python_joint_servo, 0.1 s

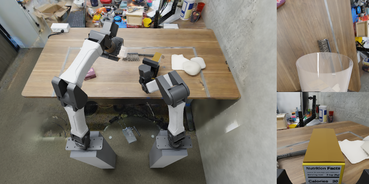R joints 26 113 52 47 50 11, 474 -161 82, 89 -43 -16, -43 -90 0, 39. L joints -24 109 118 -63 -13 -93, 444 46 267, 63 -3 -77, 74 -28 61, 67. Camera -185 -34 861, 52 -2 -85, -2 -100 1
right.servo_j([0.448, 1.973, 0.906, 0.814, 0.881, 0.197])
right.gripper.move(0.039)
left.servo_j([-0.420, 1.897, 2.067, -1.091, -0.233, -1.623])
left.gripper.move(0.067)

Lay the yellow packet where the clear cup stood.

right.servo_j([0.449, 1.981, 0.899, 0.823, 0.883, 0.192])
right.gripper.move(0.074)
left.gripper.move(0.027)
